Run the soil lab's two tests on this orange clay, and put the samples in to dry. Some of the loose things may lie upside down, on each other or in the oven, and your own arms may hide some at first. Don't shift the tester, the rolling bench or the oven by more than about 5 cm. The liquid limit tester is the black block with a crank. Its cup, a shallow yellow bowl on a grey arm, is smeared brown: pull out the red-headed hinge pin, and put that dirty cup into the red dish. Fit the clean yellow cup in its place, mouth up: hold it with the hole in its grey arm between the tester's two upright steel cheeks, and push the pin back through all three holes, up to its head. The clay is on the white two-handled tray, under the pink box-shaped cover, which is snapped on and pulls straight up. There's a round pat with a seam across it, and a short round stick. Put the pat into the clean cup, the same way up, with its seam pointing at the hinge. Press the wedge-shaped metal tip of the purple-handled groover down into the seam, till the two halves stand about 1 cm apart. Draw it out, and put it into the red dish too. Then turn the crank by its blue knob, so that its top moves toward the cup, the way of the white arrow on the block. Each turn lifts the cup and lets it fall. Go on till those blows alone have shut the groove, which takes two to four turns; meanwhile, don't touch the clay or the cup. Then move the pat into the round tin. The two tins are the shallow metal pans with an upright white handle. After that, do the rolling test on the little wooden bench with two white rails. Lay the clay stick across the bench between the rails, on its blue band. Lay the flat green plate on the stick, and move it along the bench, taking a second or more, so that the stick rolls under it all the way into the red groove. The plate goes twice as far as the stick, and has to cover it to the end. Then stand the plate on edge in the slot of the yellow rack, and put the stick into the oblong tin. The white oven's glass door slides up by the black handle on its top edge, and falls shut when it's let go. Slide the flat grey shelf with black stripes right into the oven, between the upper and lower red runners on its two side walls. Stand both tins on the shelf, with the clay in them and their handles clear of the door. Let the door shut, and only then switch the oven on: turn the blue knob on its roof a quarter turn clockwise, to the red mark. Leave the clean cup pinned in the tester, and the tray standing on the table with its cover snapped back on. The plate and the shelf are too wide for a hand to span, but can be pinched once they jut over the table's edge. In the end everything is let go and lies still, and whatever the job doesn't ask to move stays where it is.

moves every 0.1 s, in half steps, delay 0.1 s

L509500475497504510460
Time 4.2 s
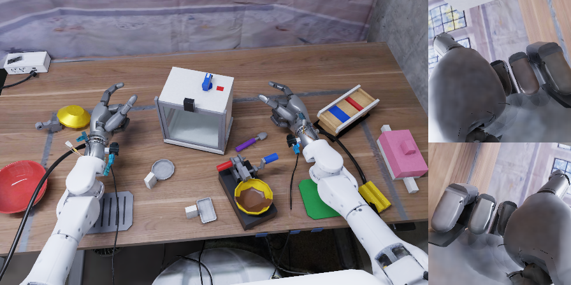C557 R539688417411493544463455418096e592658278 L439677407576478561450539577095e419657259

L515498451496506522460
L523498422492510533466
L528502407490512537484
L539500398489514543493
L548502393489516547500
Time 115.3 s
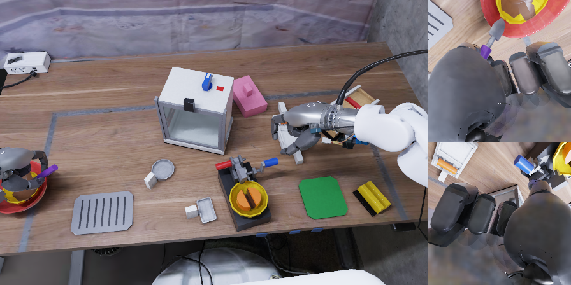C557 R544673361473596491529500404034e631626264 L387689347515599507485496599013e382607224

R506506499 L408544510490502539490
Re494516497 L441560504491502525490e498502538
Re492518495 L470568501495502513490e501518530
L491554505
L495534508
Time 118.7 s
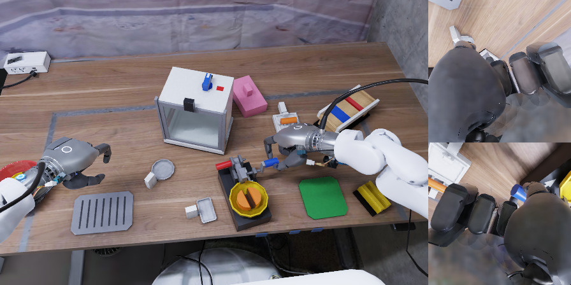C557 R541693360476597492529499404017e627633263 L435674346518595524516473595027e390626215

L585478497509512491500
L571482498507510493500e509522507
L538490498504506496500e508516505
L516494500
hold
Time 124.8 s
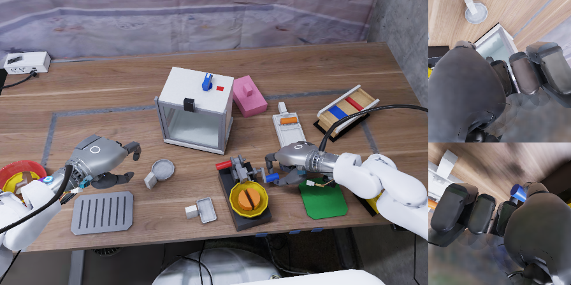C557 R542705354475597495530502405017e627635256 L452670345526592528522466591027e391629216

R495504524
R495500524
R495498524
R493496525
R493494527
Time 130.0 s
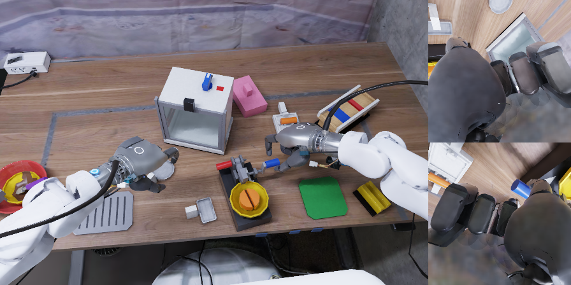C557 R542689359475597495530503405037e628632260 L475674341518597516536478591055e389630233

R538440542509506495500 L638488493494524515500
R548472576517510490500 L646484494493524511500
R551500606524514486500 L648482494493524509500
R552524614526518485500 L638488493493522509500
R548530612526518485500 L628494490493520509500
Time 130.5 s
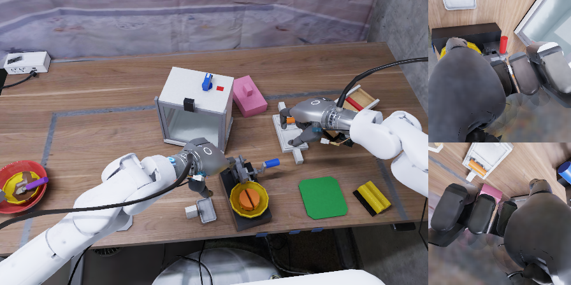C557 R552681377483598511522515404037e628630264 L505676337506600504554493584055e404646260

R542532599522516486500 L597508492495516508500e563502587
R538532593519514488500 L573518494497512506500e537490564
R526534573515510492500 L530514499499506506500
R518540554509506495500 L510504499
R507528527
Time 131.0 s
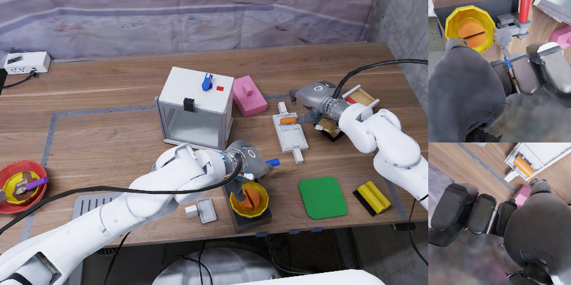C557 R562688400495595531514531406037e623636272 L523678335500600501563499578055e417648277

R501512508 Le493492505
Le493492505
hold
hold
hold
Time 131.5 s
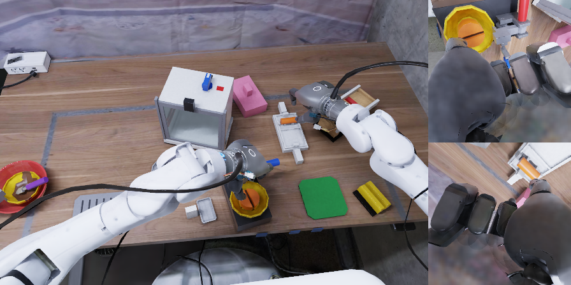C557 R562690402496595531513531406037e621637273 L523678335500600501563500578055e416648277

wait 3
L500518500
L500536500
L496556498
L496566498498498502500
L496566496
L496562496e491502487
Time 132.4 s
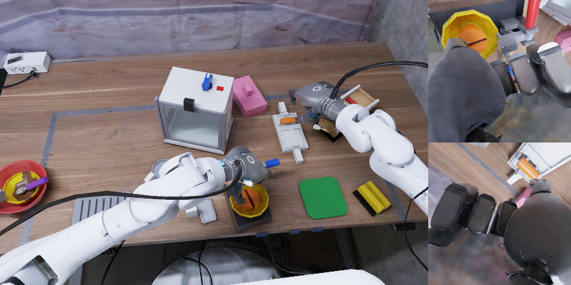C557 R562690402496595531513531406037e621637273 L523688336501600501562499578055e416649274

L496552496498498500500e491500491
L494542499
L494524499500498502460
L496514498500500502460
L498508500500500502460
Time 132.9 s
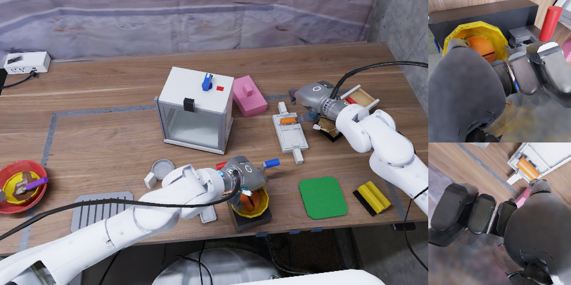C557 R562690402496595531513531406037e621637273 L523696335501600501561499579050e415649272

L498510498498500502460
L496508498498500502460
L496508498
L496508498
L496508498
L496508498
L496508498
L496508498
L496508498
L496508498
L496508498
L496486496
L496462496
L493430491500496500490
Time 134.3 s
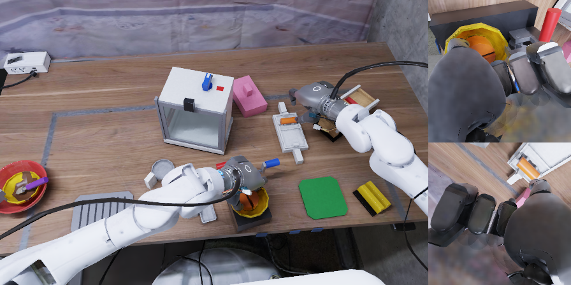C557 R562690402496595531513531406037e621637273 L522695334499600499561502579050e414649273

L489404491504492498490
L478388480504486496490
L465382470504482496490
L433402491504474496490e455458507
L406428510502470498490e430440498
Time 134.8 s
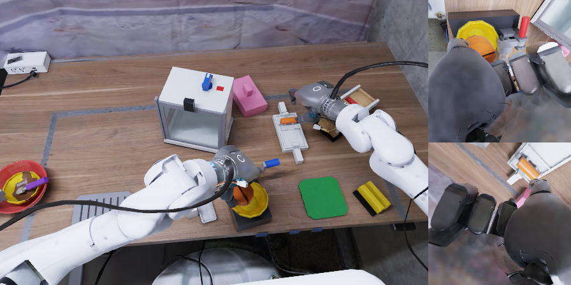C557 R562690402496595531513531406037e621637273 L515673330500600499552500586050e411646273

L379462539504468502490
L376478551504468500490
L371500558502468502490
L373510561502470502490e431428452
L376520563502468502490e442432456
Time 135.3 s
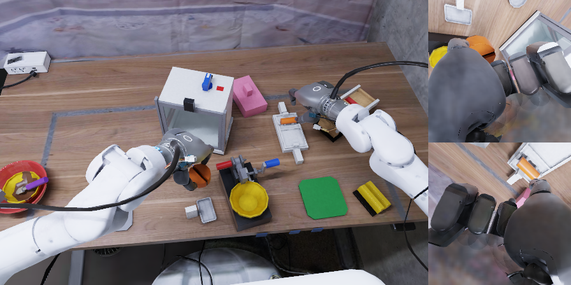C557 R562690402496595531513531406037e621637273 L489667339502600500528500596050e395633267

L374524569504468504490
L388542570502468502490
L398558571500468502490
L437584566498470502490
L469602563500474500490
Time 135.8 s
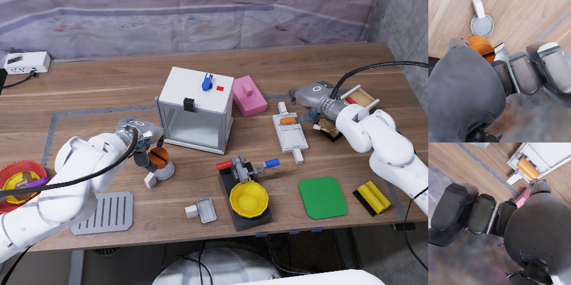C557 R562690402496595531513531406037e621637273 L462677356500600502501498600050e389626260

L507606545498482498490
L514598536498486498490
L516580520498492498490
L509566509
L506536503
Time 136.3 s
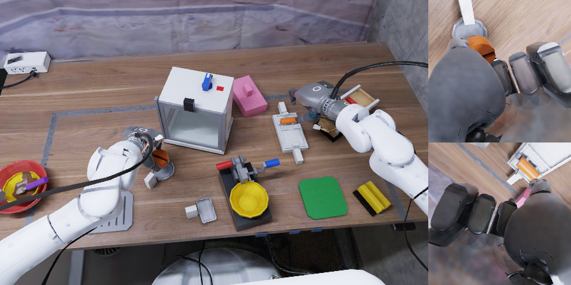C557 R562690402496595531513531406037e621637273 L460699366500600501488499599050e397638264

L504514500
L504498502
L504498502
L504498502
L504498502
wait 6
L500512502
L502526502
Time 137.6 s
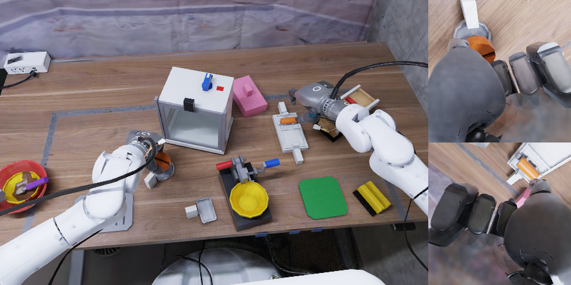C557 R562690402496595531513531406037e621637273 L461702366500600501488499599050e399640264

L502534498
L502534496
L500528498
L500524498
L500514498500500498514
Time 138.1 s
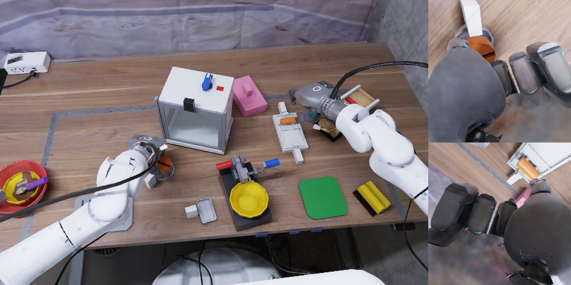C557 R562690402496595531513531406037e621637273 L461709367500600502488498599050e400642263

L502506496500500498513
L500504496498500500513
L498502496
hold
hold
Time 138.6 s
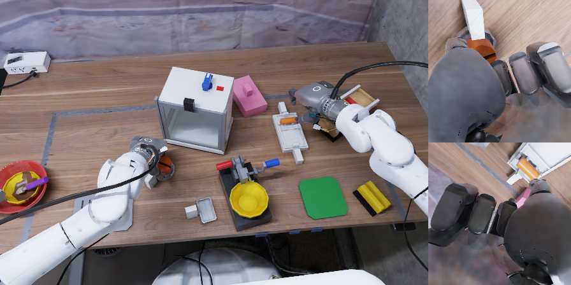C557 R562690402496595531513531406037e621638273 L461710367500600501488499599057e400642263

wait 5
R500514504 L500482500
R499528508 L500462500
R497542512 L500432504502502500500
R496548514 L497416506
R496550514500502500500 L491432505506520503500
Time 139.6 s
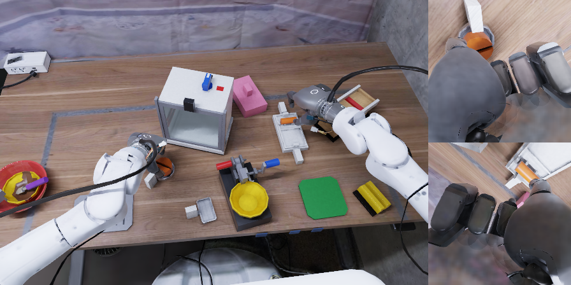C557 R562696404496595531513531406037e619639275 L462702365500600500489500599057e398639263

R496552514 L487458505508538505500
R497546512 L462480496507544511500
R499540512 L448486494507544511500
R499530510 L433490489505544511500
R497526508498502502500 L425488488505544513500
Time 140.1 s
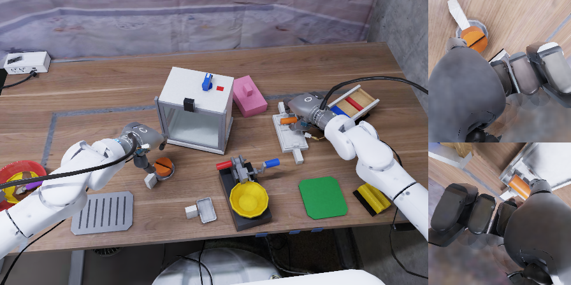C557 R561708407496595531512531406037e614643277 L458694362497600506529495596057e387623259

R498514504498502502461 L419486485507544513500
R498504502500500500461 L419484485507544511500
R500502500500500500488 L415486483505544511500
R500502500500500500489 L415484485505544511500e494476495
R500502500500500500489 L419482485505544509500e500490504
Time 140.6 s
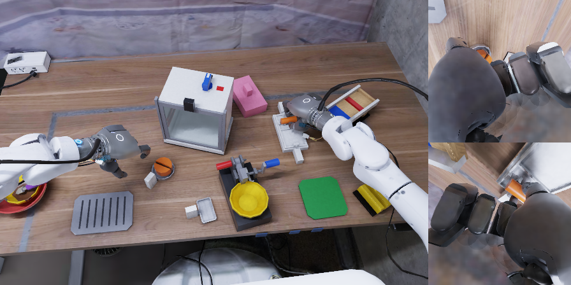C557 R561709408496595531512531406015e613644278 L443691357493599512563495577057e382610255

L425482486505544507500
L435486485505544507500
L441480492507544507500
L452478495505544507500
L464478498506542505500
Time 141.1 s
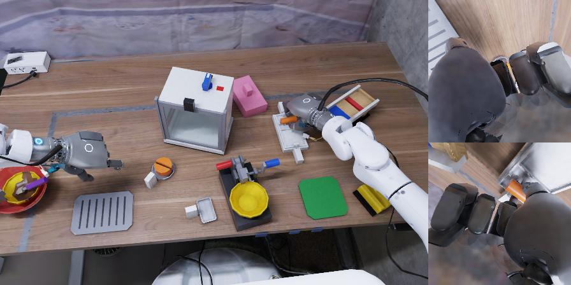C557 R561709408496595531511531406015e613644278 L425690350491598519590500544057e382608259

L482482502506538503500
L494486501504534502500
L502490504504528502500
L504492504504524502500
L504496504502514500500
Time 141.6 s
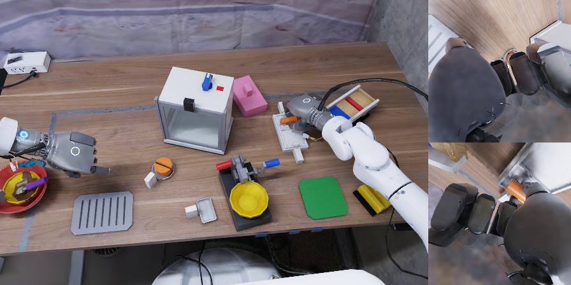C557 R561709408496595531511531406015e613644278 L420687349493597524599503515057e383608266

L506498505
L502498504
L502500504
hold
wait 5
R500478498
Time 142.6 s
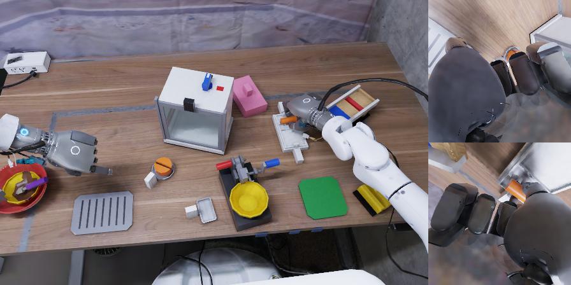C557 R561709408496595531511531406015e613644278 L420687350495597525599503511057e384607268

R500456498
R516430504498512502490
R533416510498522502490
R545418509495534506490
R554426506491542507490
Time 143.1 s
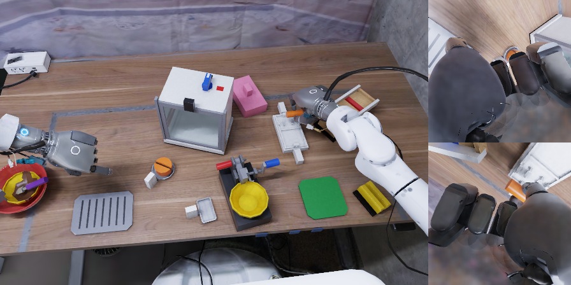C557 R565698407499596527501527404015e615642278 L420687350495597525599502511057e384607268

R558438504489546507490
R555442508491546507490
R557450510491546507490
R555456510491546507490
R555468510489546507490
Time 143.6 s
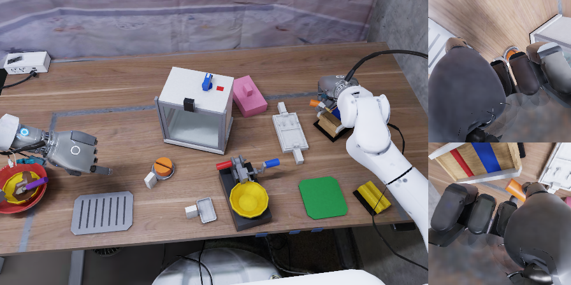C557 R582687407503599514457514411015e611643283 L420687350495597525599502511057e384607268

R557476510489546505490
R559486510489546505490
R557494510491544507490
R551504510491540505490
R547512509492536503490e479476546
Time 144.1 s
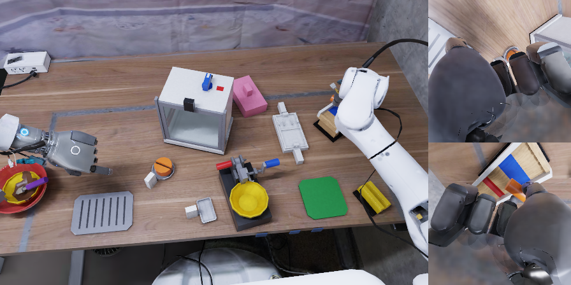C557 R596686408502600503428504431015e605641294 L420687350495597525599502511057e384607268

R529528507496522504490e483488528
R517538506498512502490
R506528501
R502510498
R504496502
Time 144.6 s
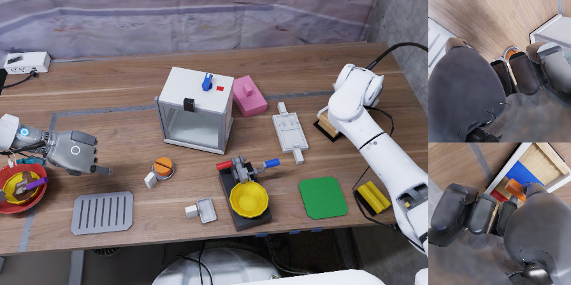C557 R601693408500600499419500442015e600640299 L420687350495597525599502511057e384607268

R504496502
R504496502
R502494502
R502496502
R502496502
R502496502
R502496502
R502496502
R502496502
R502496500
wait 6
R500512498
R498524498
R496534496
R498536496
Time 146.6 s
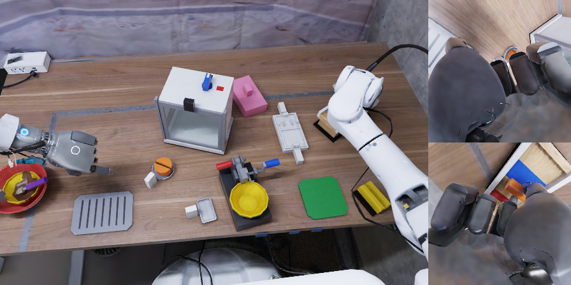C557 R601695409500600500418500442014e600641298 L420687350495597525599502511057e384607268

R500528498
R498522498
R498514498500498500517
R498508498500498500517
R498504498500500500512
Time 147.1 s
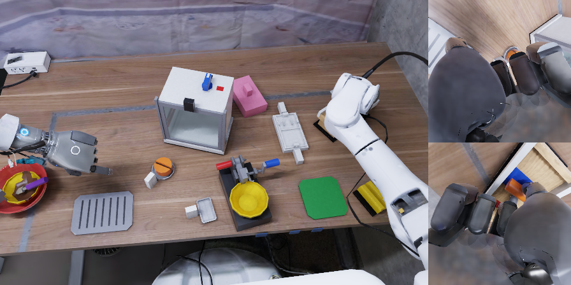C557 R601699408500600500419500442019e599642298 L420687350495597525599502511057e384607268

hold
hold
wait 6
R500472500
R500442500
R493428487500488500523
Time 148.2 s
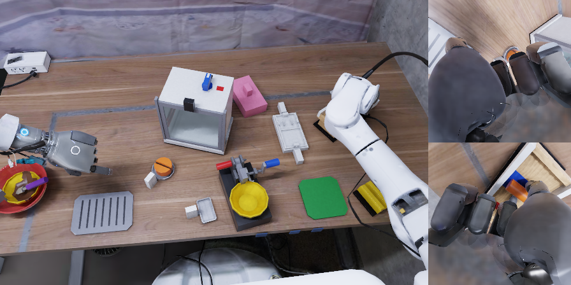C557 R601697407500600499419499442025e600642296 L420687350495597525599502511057e384607268

R485432468498478502523
R475470435494464503512
R469500416491454505500
R466520402487450505500e584474409
R468518402490450503500e578462412
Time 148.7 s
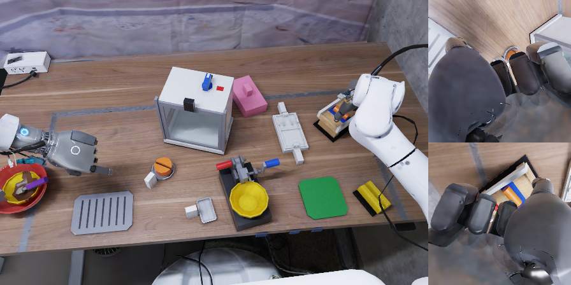C557 R594689394497600494438493422046e615637286 L420687350495597525599502511057e384607268

R470518406490450503500
R468522404490450503500
R472522404490450503500
R470524404490450503500
R474526411490456503500
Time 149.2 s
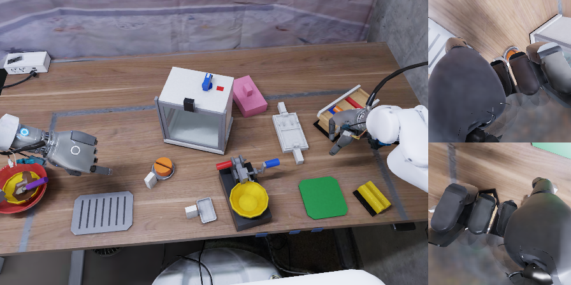C557 R585694371499599484479484404046e629628267 L420687350495597525599502511057e384607268

R475526417490458503500
R482534440492468503500
R492544459496480502500
R500530480498492500500
R501512490
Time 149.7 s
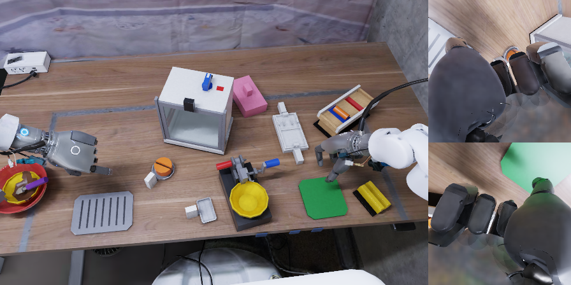C557 R579702356502598478507478403046e632624258 L420687350495597525599502511057e384607268

Re496508498
hold
hold
R502496504
R502496502
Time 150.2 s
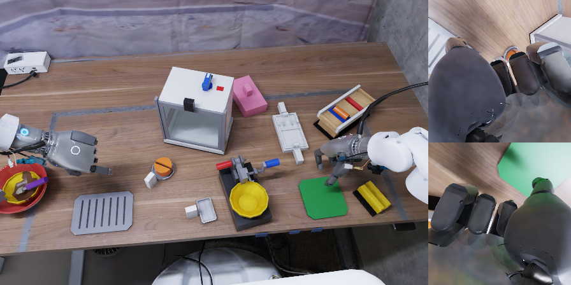C557 R579703355502597477507477403046e632625257 L420687350495597525599502511057e384607268

hold
hold
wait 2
R500514500
R500528500
R500540500
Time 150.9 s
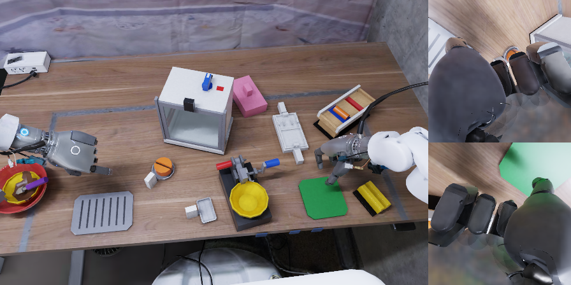C557 R579704355502597478507478403046e632626257 L420687350495597525599502511057e384607268

R500542500
R500536500
R498532500
R498522502
R498518500
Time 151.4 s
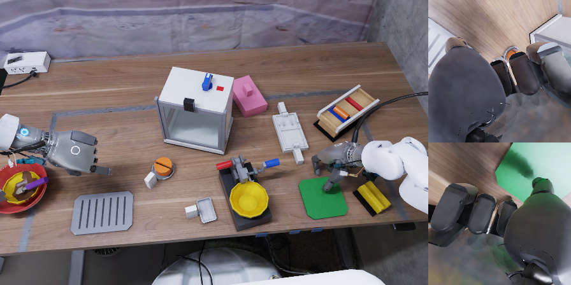C557 R580713355502597477507477403046e630629257 L420687350495597525599502511057e384607268

R500508502
R500504502
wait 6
R501504490
R502502482
R503502470
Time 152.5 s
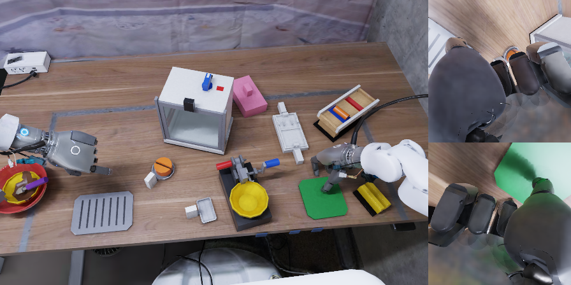C557 R579714355502598478507478403047e630629256 L420687350495597525599502511057e384607268

R504504464
R503502458
R503504456
R501506470
R503506474
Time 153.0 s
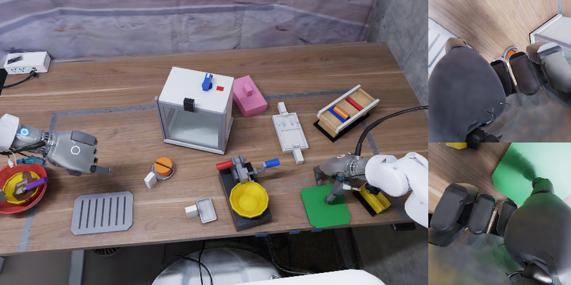C557 R580714347502598478507478403047e632627250 L420687350495597525599502511057e384607268

R503506470
R501506470
R501506474
R501504476
R501508476
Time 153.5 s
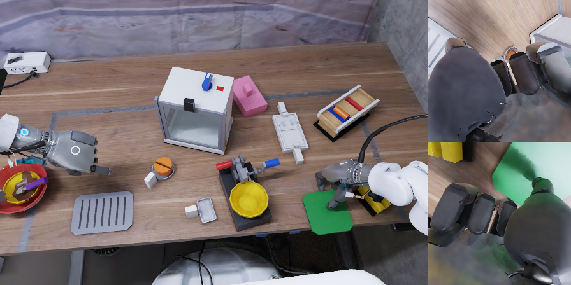C557 R581714342502598479507479403047e633626245 L420687350495597525599502511057e384607268

R500510480
R500510480
R501510476
R498510478
R498510482
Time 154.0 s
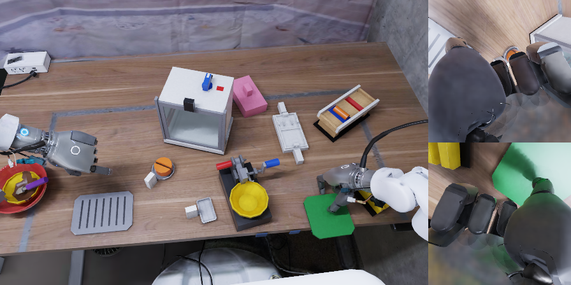C557 R581714340502598480507480402047e633625242 L420687350495597525599502511057e384607268

R498510484
R498510486
R498510486
R500500500500500500500
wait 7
R500488504
R499474510
R499454512
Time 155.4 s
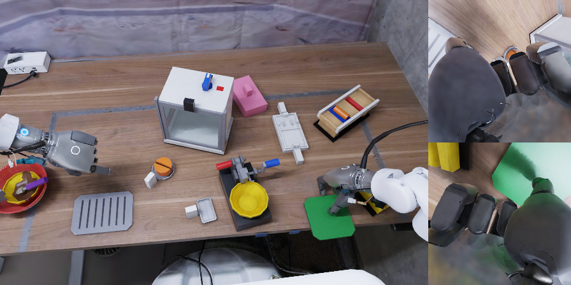C557 R581714339502598478507478403047e633625241 L420687350495597525599503511057e384607268

R498442514
R506458481507504507486
R514480449513508513486
R524492410514514520494
R530490393516518524500
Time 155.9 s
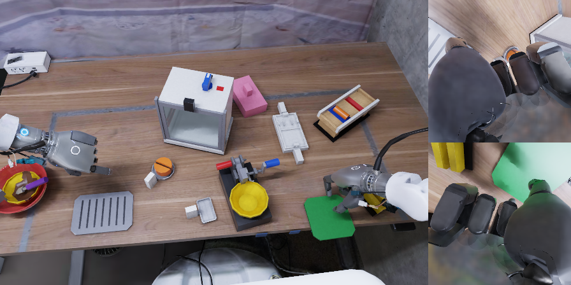C557 R582705333495599484505485401035e631624229 L420687350495597525599503511057e384607268

R534490389515522532500
R534490395512526538500
R531490419508528541500
R527494439503528543500
R522494460499528544500
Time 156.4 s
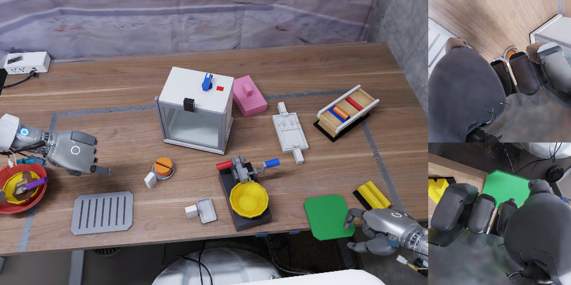C557 R586702310461592499489495401035e617618195 L420687350495597525599503511057e384607268

R520496468497528546500
R515496477497526544500
R510498481497524546500
R507496487497524546500
R507498489495524546500
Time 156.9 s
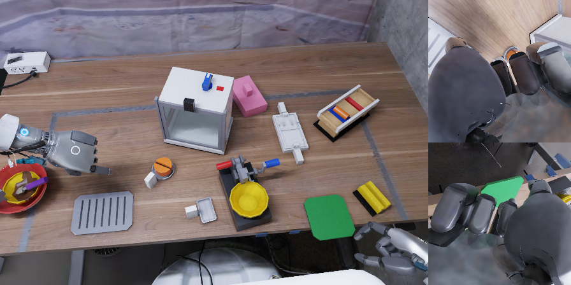C557 R589699303428569510471484406035e612619190 L420687350495597525599503511057e384607268

R505500490495526546500
R503502494493526546500
R501504494491526545500
R500506496491526543500
R500508496489526543500
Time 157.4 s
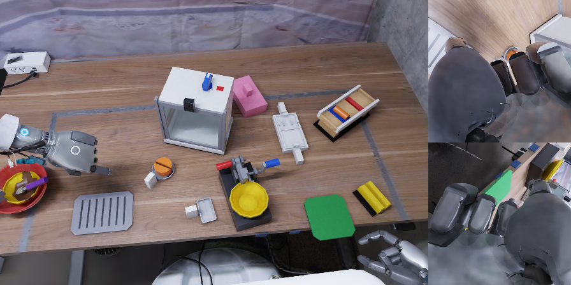C557 R590698301411537526461465415035e608623190 L420687350495597525599503511057e384607268

R500510498487528543500
R500512498486528541500
R498514498486528541500
R496516498482530540500
R494520499480530538500
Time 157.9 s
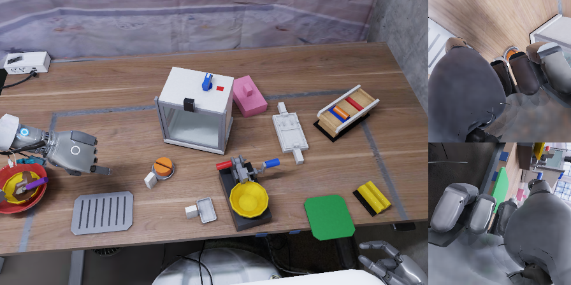C557 R591701300412507546459440431035e602626187 L420687350495597525599503511057e384607268

R496520500478530536500
R498522502476530536500
R496524502476528536500
R494526501474528535500
R496528504472528533500
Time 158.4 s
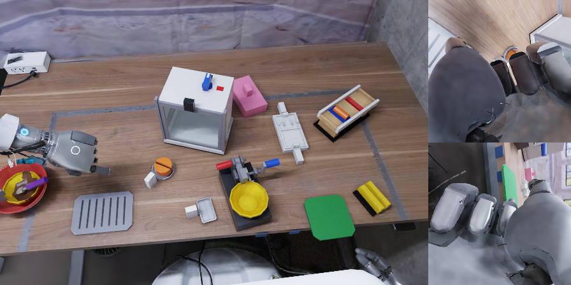C557 R591708300429492570469414459035e597623182 L420687350495597525599503511057e384607268

R495528506472528533500
R495526506472528533500
R493526505470528533500e501490494
R493524507473526529500e502494498
R491524509475522527500
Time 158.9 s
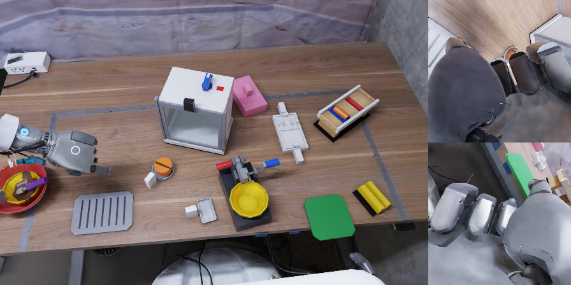C557 R591715301450495587487402487035e595621180 L420687350495597525599503511057e384607268

R488518519481516522500
R489510531488512515500
R493500525495506508500
R496498514
R502500504
